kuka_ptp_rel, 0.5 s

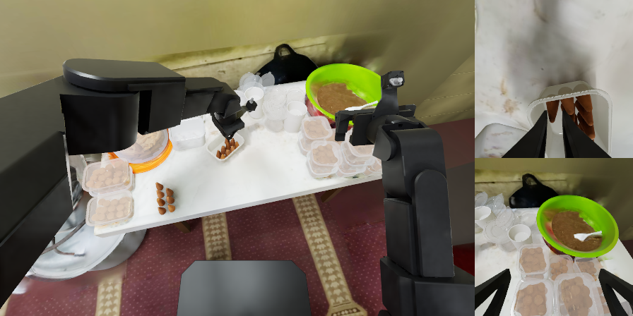R joints -1 10 -3 -116 -4 2 59, 548 -258 249, 85 -6 -52, 1 -99 12, 99. L joints 64 -5 -107 37 77 -16 -56, 639 59 46, 0 1 -100, -83 -56 -1, 16. Torso joints 0. Base. Camera 218 25 623, 50 0 -87, 0 -100 0

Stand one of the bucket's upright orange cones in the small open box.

L: PTP_REL {A1 0.29, A2 -0.27, A3 -0.01, A4 1.25, A5 0.22, A6 0.31, A7 -1.68}
